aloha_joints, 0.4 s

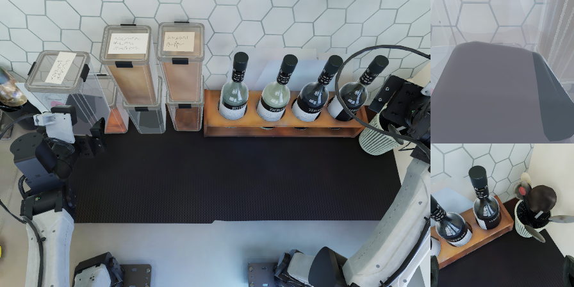R joints -30 85 120 -76 0 0, 299 -399 421, 66 -37 -65, -49 -87 0, 98. L joints 20 59 38 -1 22 6, 350 288 234, 94 -7 -34, -6 -100 5, 92. Camera 5 -6 881, 41 -4 -91, -1 -100 4
[0.343, 1.034, 0.665, -0.011, 0.389, 0.104, 0.93, -0.519, 1.477, 2.089, -1.322, -0.003, -0.008, 1.00]

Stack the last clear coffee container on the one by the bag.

[0.316, 1.091, 0.705, 0.105, 0.279, 0.082, 0.70, -0.519, 1.477, 2.089, -1.322, -0.003, -0.008, 1.00]
